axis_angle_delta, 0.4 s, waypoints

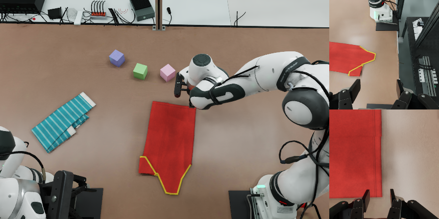R 424 -169 56, 0 0 -100, 99 -13 0, 42. L -97 178 422, 1 -57 -82, -100 -1 -1, 69. Camera -147 -15 1145, 44 -1 -90, 1 -100 2

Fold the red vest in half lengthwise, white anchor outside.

right position: -0.1 0.6 -1.5; rotation: 0.34 0.94 0.03 0.2; gripper: 4.2
left rotation: 0.29 0.85 0.44 0.1; gripper: 7.0
